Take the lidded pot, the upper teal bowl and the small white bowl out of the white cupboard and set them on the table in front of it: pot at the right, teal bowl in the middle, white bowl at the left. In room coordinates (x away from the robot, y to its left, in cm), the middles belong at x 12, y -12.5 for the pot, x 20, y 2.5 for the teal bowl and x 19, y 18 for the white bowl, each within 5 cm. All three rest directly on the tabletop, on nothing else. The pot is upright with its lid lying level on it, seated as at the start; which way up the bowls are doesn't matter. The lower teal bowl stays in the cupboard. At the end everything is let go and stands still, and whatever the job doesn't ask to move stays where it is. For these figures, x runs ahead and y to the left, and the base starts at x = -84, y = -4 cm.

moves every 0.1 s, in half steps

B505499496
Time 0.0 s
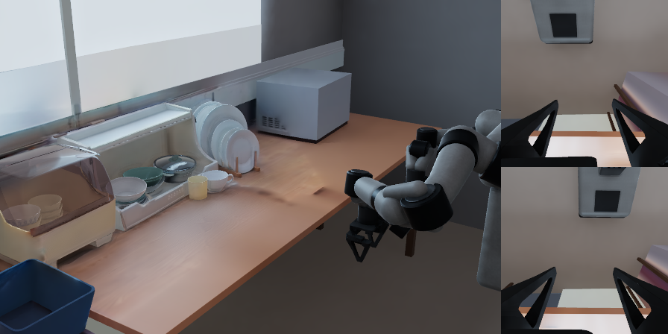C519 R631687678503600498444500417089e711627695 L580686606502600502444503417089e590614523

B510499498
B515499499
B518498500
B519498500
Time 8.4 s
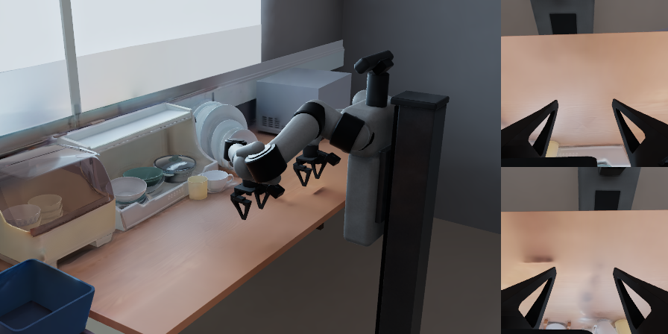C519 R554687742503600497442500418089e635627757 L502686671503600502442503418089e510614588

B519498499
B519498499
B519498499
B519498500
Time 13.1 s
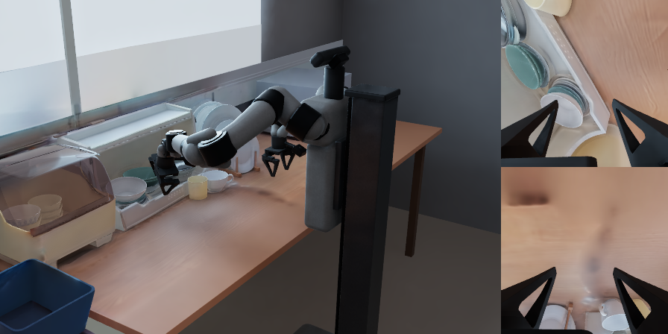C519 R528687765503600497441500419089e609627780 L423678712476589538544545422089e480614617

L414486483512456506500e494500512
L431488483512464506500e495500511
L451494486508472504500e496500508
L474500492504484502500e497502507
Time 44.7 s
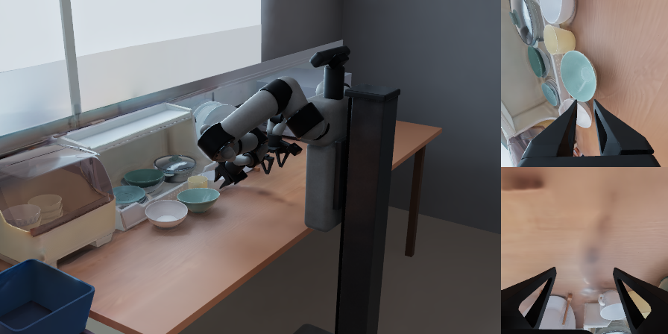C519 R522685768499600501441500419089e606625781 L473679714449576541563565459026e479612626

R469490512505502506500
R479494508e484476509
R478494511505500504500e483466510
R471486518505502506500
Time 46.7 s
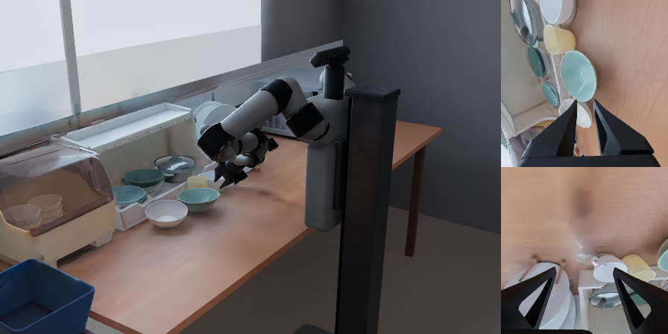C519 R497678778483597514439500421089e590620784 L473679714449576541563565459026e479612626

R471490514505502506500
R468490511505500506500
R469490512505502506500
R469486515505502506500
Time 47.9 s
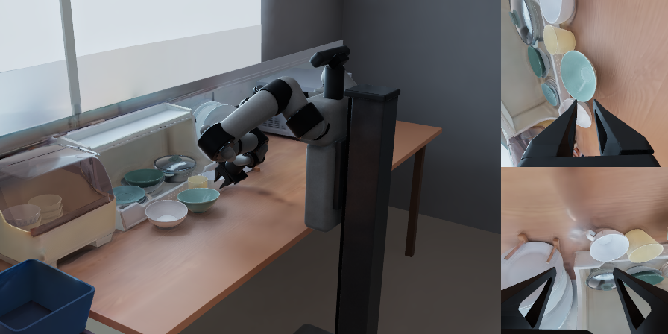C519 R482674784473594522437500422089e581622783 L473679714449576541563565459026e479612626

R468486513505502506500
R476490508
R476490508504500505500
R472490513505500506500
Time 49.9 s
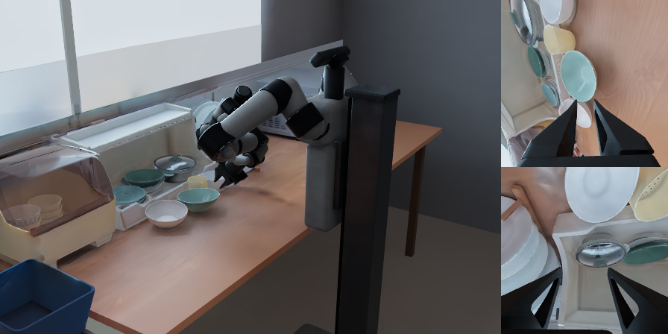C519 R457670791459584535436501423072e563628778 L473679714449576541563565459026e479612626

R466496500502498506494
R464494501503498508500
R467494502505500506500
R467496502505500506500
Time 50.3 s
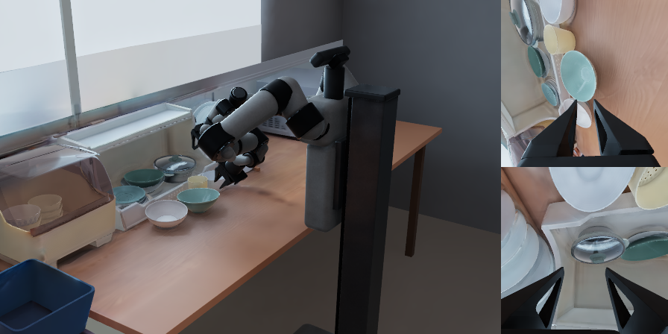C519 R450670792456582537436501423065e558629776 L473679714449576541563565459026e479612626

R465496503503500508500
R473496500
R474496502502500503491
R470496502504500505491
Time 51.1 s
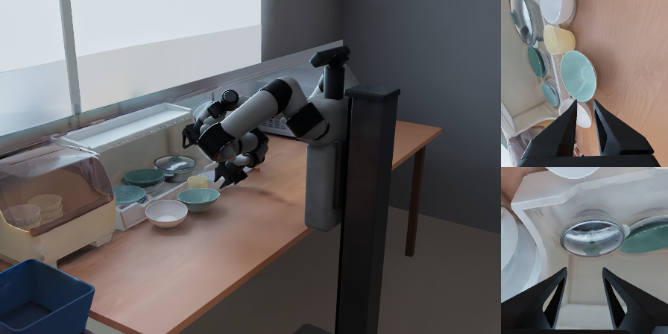C519 R440670793451577541436499423055e551629772 L473679714449576541563565459026e479612626

R477498499502500503500
R479498498
R483498497502498503500
R486500498
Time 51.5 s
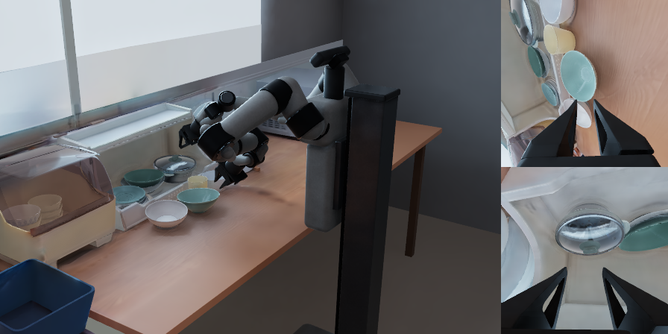C519 R437670794450576542436500423055e548629771 L473679714449576541563565459026e479612626

R487502502
R486502501501500502500
R486500501
R487500499
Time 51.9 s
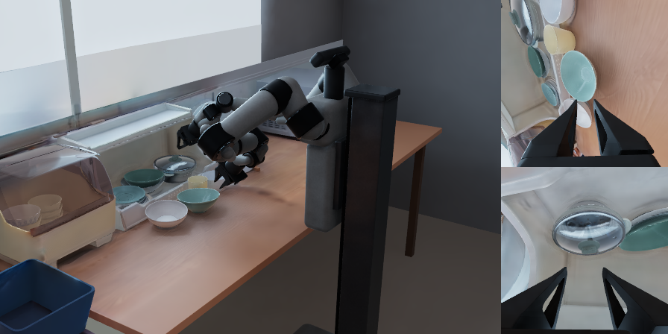C519 R435671794449575542436500423055e547628769 L473679714449576541563565459026e479612626

R488502501502500503500
R488500501
R487504499
R490506500
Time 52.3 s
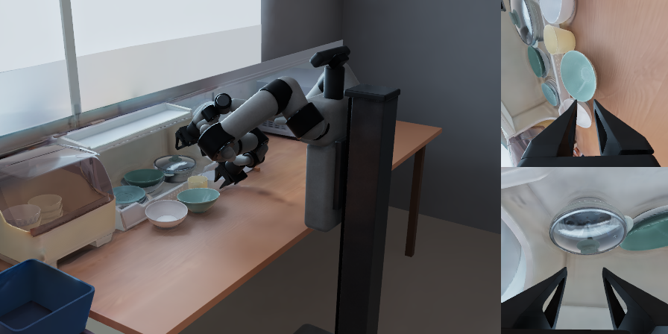C519 R434672795449574543436500424055e545628768 L473679714449576541563565459026e479612626

R490500500
R488500501
R490502503
R492504503
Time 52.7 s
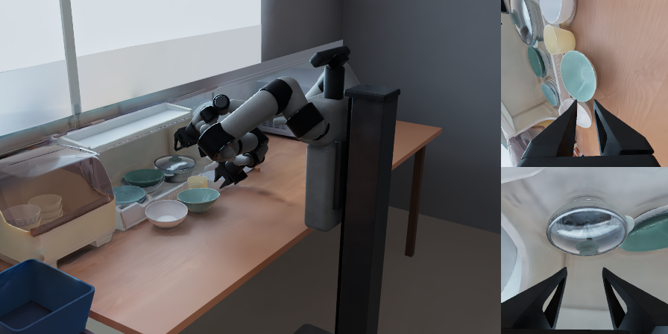C519 R432673795449574543436500423055e544628768 L473679714449576541563565459026e479612626

R494500502
R496498501
R494496499
R496496501
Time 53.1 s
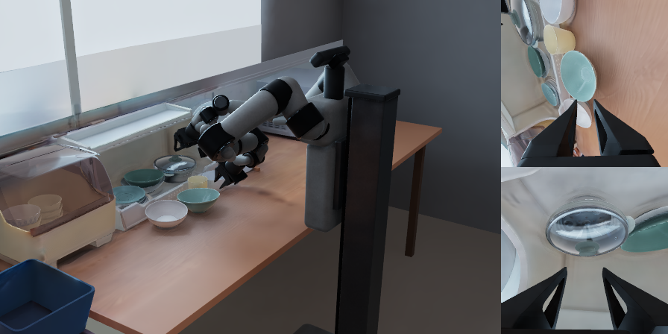C519 R432673795449574543436500423055e543627767 L473679714449576541563565459026e479612626

R496496501
R497496500
hold
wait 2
R494510502501500502487
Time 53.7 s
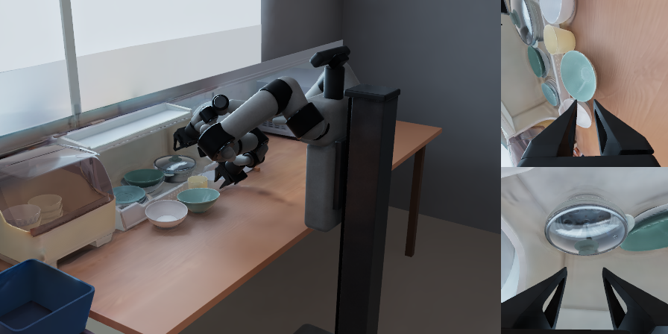C519 R431673796448574543436500423052e543627767 L473679714449576541563565459026e479612626

R489518505501500502487
R489524505500500500493
R490522503
R488514501
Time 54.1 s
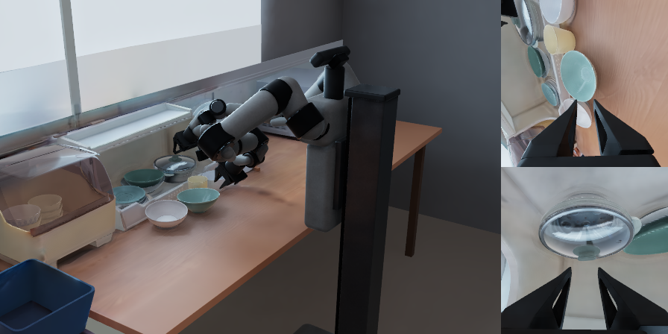C519 R429677797448574543436500423041e540627765 L473679714449576541563565459026e479612626

R493506500
R494506502
R494508505
R494512505
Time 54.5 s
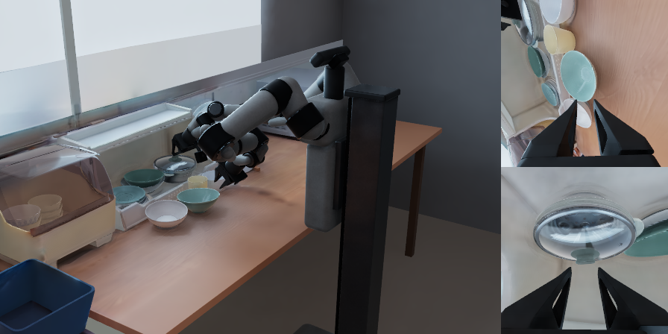C519 R428679797448574543436500423041e538626763 L473679714449576541563565459026e479612626

R494510505
R492506506
R494506505
R492504503
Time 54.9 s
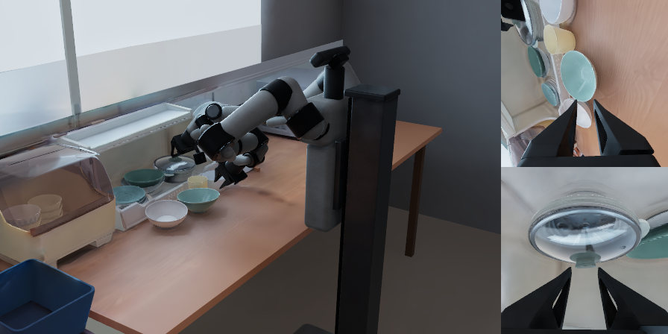C519 R427681798448573543436500423041e536625761 L473679714449576541563565459026e479612626

R494506502
R495506504
R495506504e487476492
R494504505e483472487
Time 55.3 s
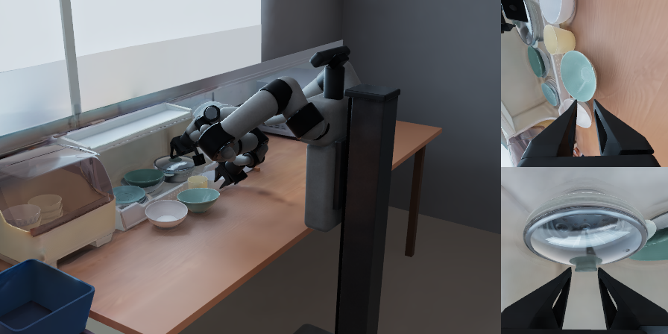C519 R426683799448574544436500423041e533623759 L473679714449576541563565459026e479612626

R492502503
R490502500
R494504499
R496506501
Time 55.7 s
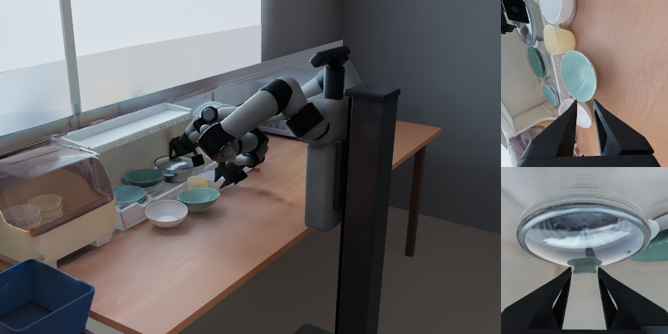C519 R425683800448573544436500423041e530620756 L473679714449576541563565459026e479612626

R495504504e482484481
R497502500e488486487
R495500494
hold
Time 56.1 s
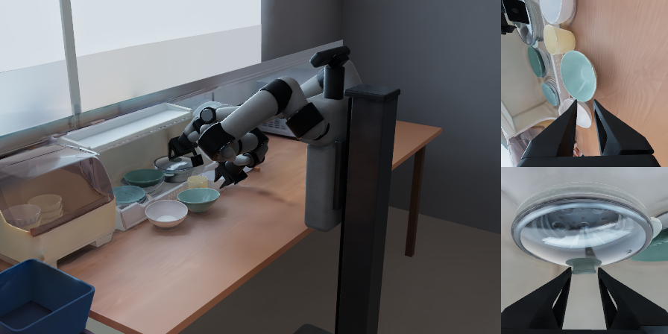C519 R424683800447573544436500423041e528618754 L473679714449576541563565459026e479612626

R503504500
R504506499
R506506501
R504504505
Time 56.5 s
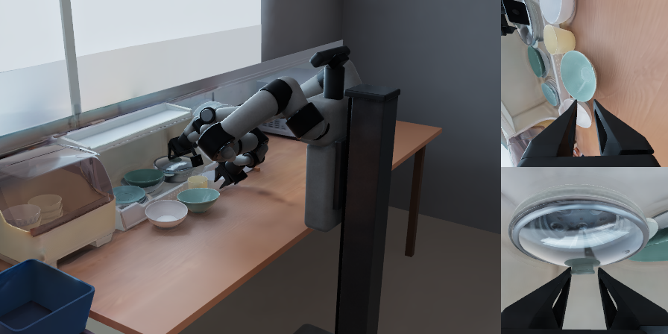C519 R424684799447573543436499423041e528618754 L473679714449576541563565459026e479612626

R504502505
hold
R500504497
hold
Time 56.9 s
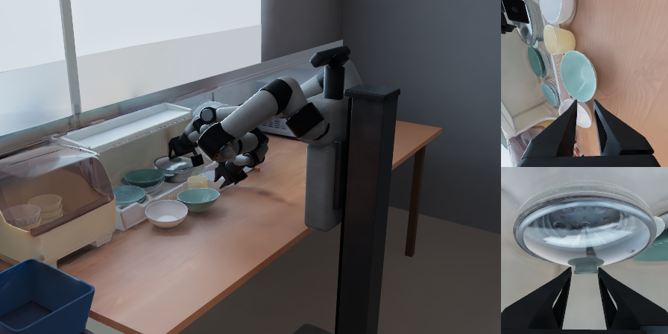C519 R424683800448573544436500423041e528618754 L473679714449576541563565459026e479612626

hold
R500502493
R499502496
hold
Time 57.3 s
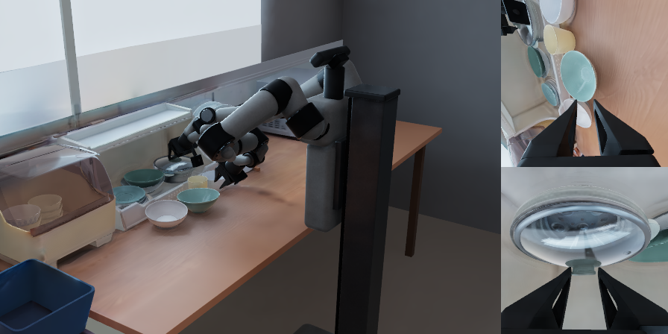C519 R424684799447573543436500423041e528618754 L473679714449576541563565459026e479612626

R501498504
hold
hold
hold
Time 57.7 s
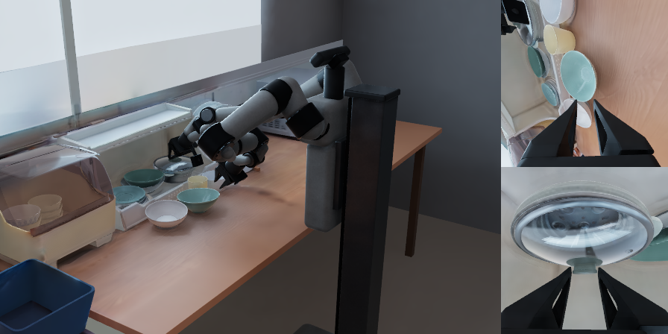C519 R424683800447573544436500423041e528618754 L473679714449576541563565459026e479612626

hold
R502500503500500500460
R502502503500500500460
R502490503500498500467
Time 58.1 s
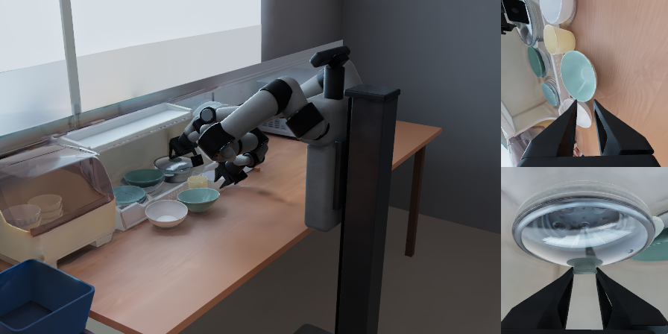C519 R424683800447573543436500423034e528618754 L473679714449576541563565459026e479612626

R501476502500500500467
R501472504500500500467
R502466503
R504460499
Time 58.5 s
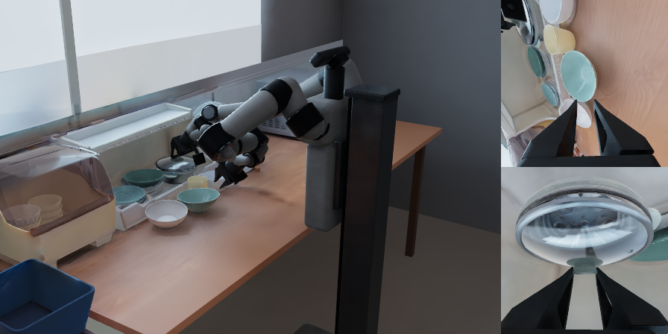C519 R426682798449575541437499422034e530615757 L473679714449576541563565459026e479612626

R504452499
R502452503504502505490
R507458503
R511464495
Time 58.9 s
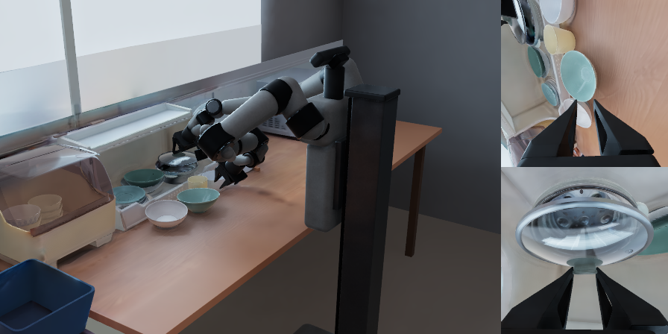C519 R429677797448575541437499423034e536614763 L473679714449576541563565459026e479612626

R513464491e536502533
R513462493
R514468492
R517478493
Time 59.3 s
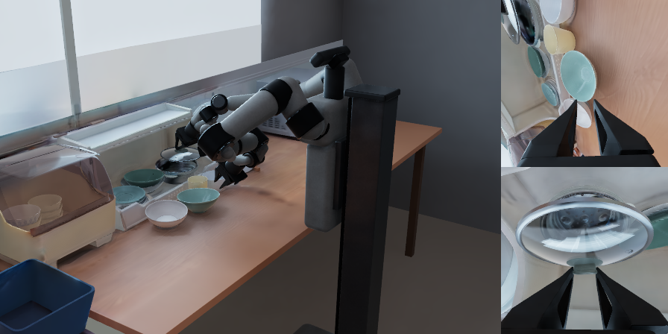C519 R431672795448574542437499423034e542614768 L473679714449576541563565459026e479612626

R516476491
R513472488
R510470490
R502476496
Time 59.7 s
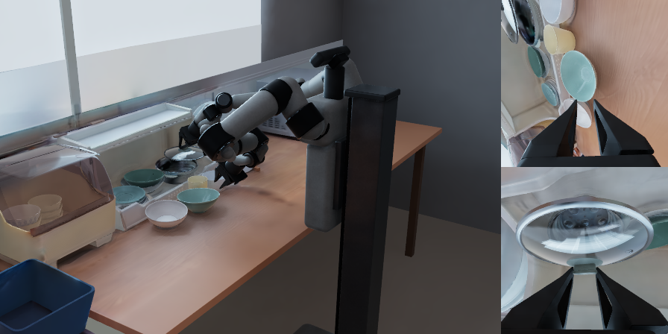C519 R435671793448575541437499423034e547613771 L473679714449576541563565459026e479612626

R497482500
R494484499
R494484499
R494484499
R493484497
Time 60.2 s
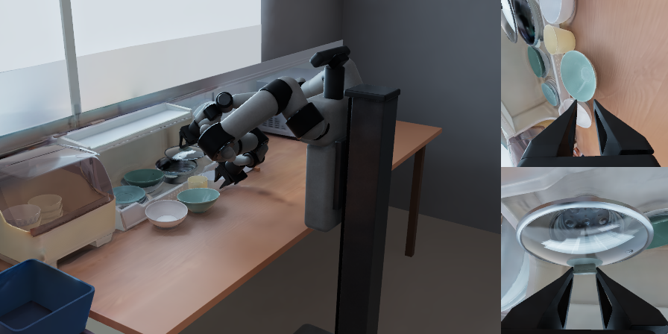C519 R436670793448574542436499423034e547613771 L473679714449576541563565459026e479612626

R494486499
R496492498
R499496498
hold
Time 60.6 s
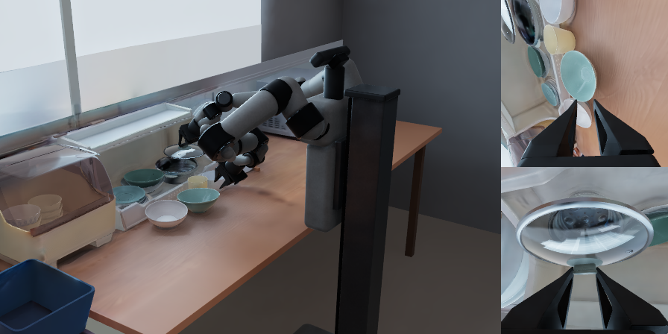C519 R435669793448574542437499423034e547612772 L473679714449576541563565459026e479612626

hold
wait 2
R512500499
R523500498
R532504497
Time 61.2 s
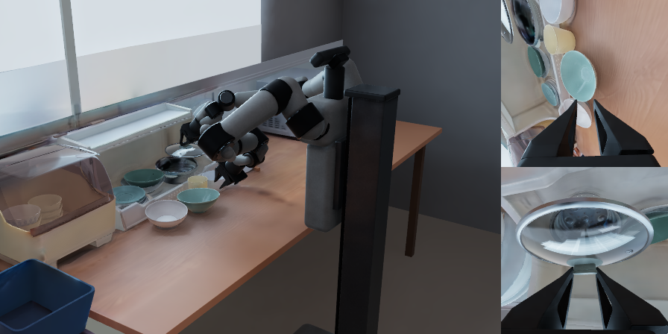C519 R436667792447573542437499423034e549612773 L473679714449576541563565459026e479612626

R534508500
R534508500
R533510498
R536510499
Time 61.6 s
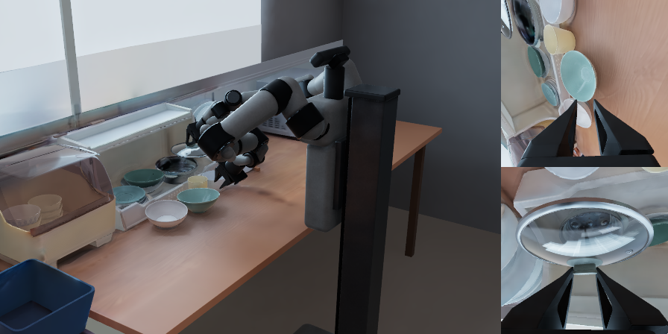C519 R443667791447573543437499423034e556611776 L473679714449576541563565459026e479612626

R532512497
R530512498
R532512497
R535512497
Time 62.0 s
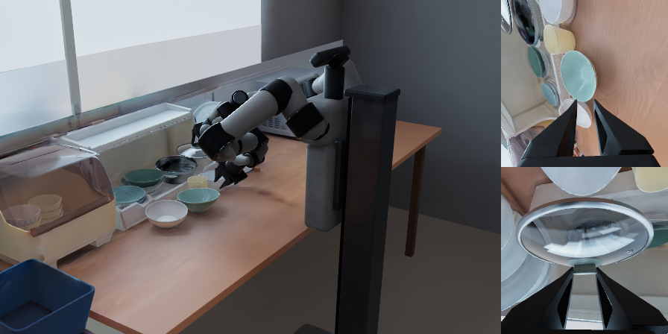C519 R448667790447573543437499423034e561610778 L473679714449576541563565459026e479612626

R536512499
R536512499
R535510497
R534512495
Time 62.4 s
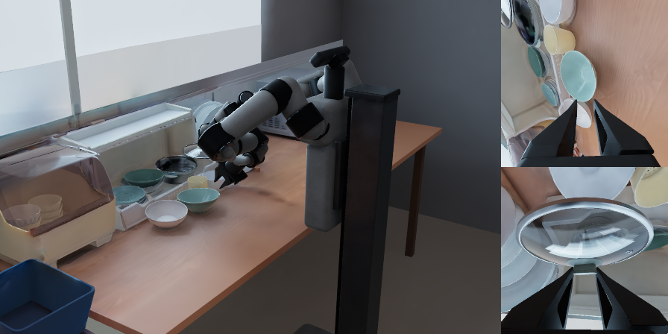C519 R455667790447573543437499423034e567608780 L473679714449576541563565459026e479612626

R530512498
R530512498
R532510497
R535510497
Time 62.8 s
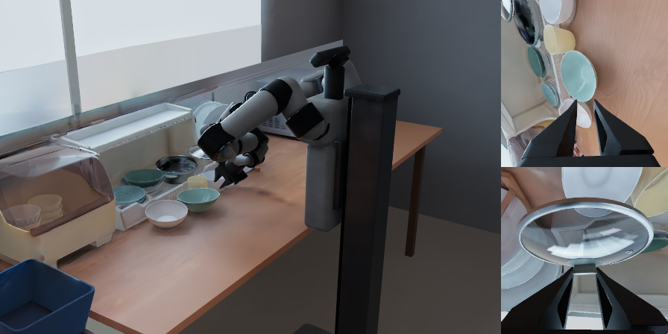C519 R460667789447573543437499423034e572607781 L473679714449576541563565459026e479612626

R535510497
R535510497
R534510495e531504505
R535510497e531506505
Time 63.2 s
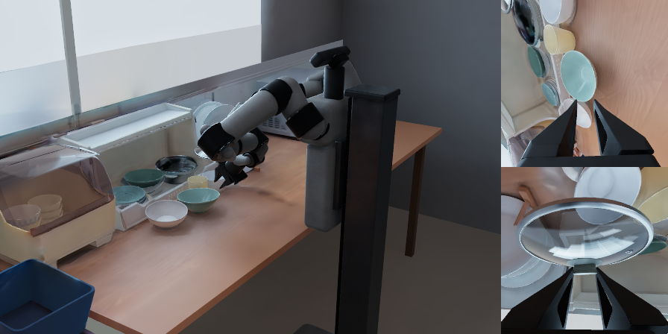C519 R465667788447573543437499423034e577606782 L473679714449576541563565459026e479612626

R530510498
R531510502
R532508499
R533508498
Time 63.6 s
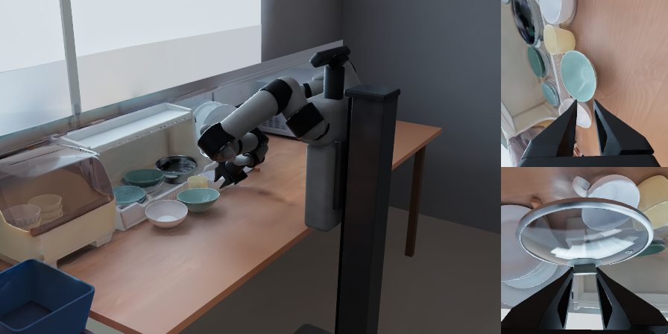C519 R472668787447574543436499423034e582605783 L473679714449576541563565459026e479612626

R533508498
R532508499
R533508498
R532510497
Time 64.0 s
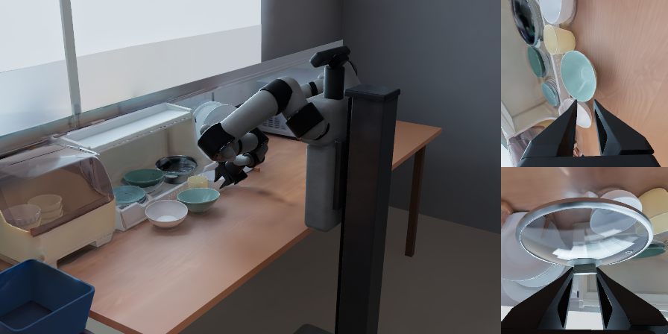C519 R478668787448574543436500423034e587602782 L473679714449576541563565459026e479612626

R525508497
R524508502500496500490
R526508506
R531510509
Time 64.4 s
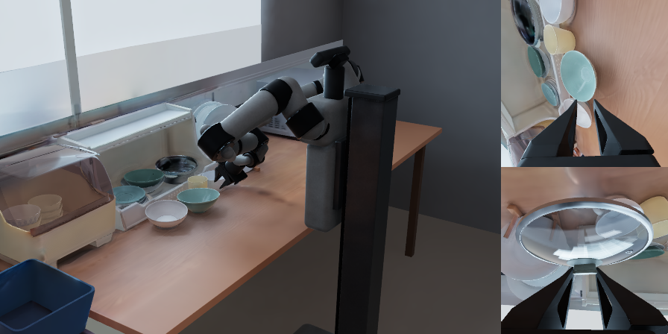C519 R483668788447573543437500423034e592600782 L473679714449576541563565459026e479612626

R531508509497498500490
R530508508
R530508508499496498490
R530510508
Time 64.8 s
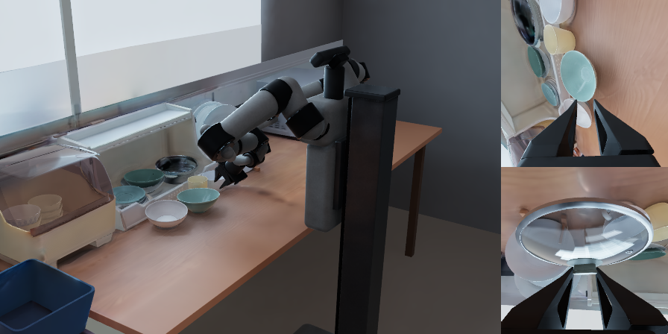C519 R488668791447574542437500422034e597597781 L473679714449576541563565459026e479612626

R520508503
R519508509498496501490
R520506510498494501490
R529510516499494498490
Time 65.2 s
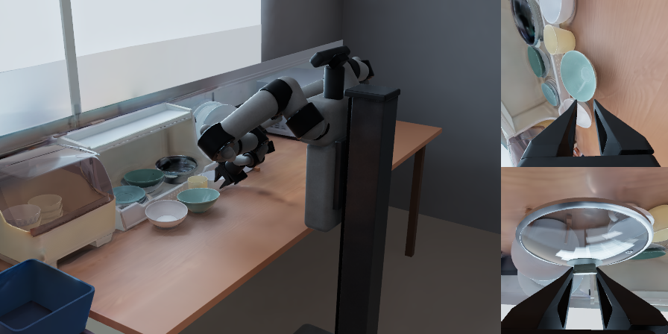C519 R492668793446573542439499421034e600595780 L473679714449576541563565459026e479612626

R529512516498494497490
R528510515
R527510517499496498490
R528510519
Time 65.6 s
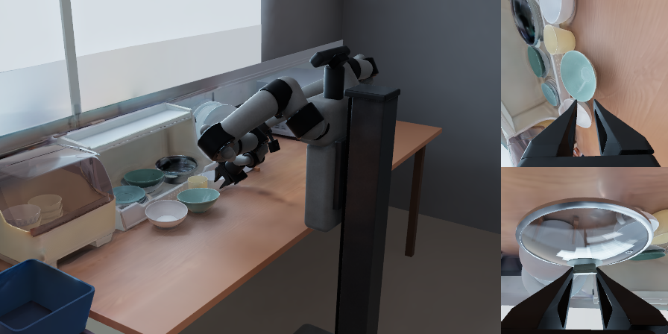C519 R496668796445573540441499419034e603593778 L473679714449576541563565459026e479612626

R526512516499496498490
R527512517
R530512518499496498490
R531512519
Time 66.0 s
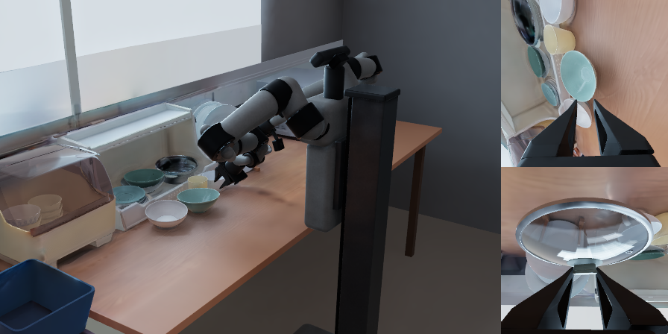C519 R500668799443573539443499418034e606590777 L473679714449576541563565459026e479612626

R531514519498496497490
R531514519
R534514523500496497490
R534514523
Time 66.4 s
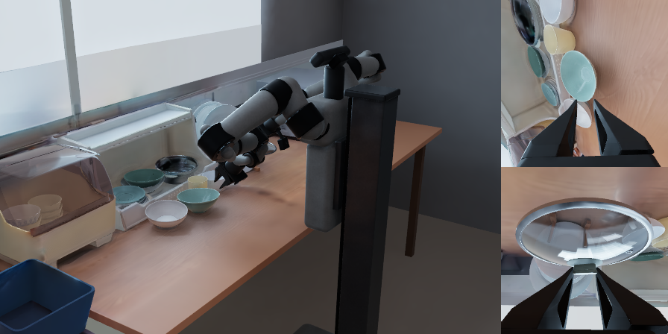C519 R505668803442573537445500416034e609589775 L473679714449576541563565459026e479612626

R530514521498498497490
R527512520
R527512517499496498490
R527510517
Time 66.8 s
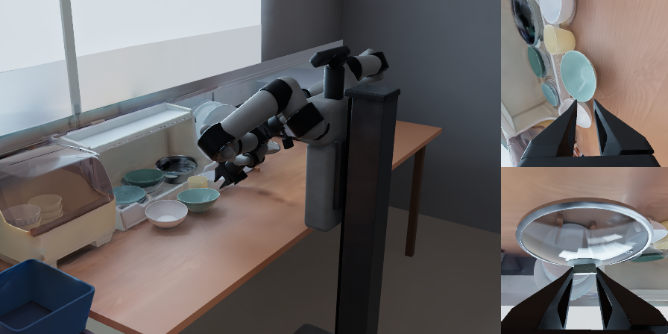C519 R509668806442573536447499415034e611587774 L473679714449576541563565459026e479612626

R527512517
R524512517498498497490
R521512515
R521512515
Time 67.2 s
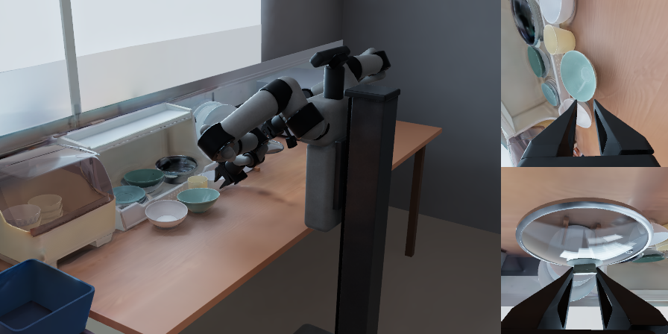C519 R512669808442573535448499415034e612586773 L473679714449576541563565459026e479612626

R520510510499498498490
R520510510
R518510512
R515510511
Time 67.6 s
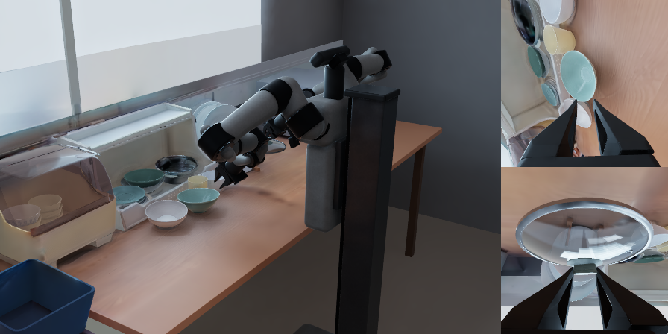C519 R514669810441573535449500414034e613585773 L473679714449576541563565459026e479612626

R514510509499498498490
R516510508
R517510510
R516510508
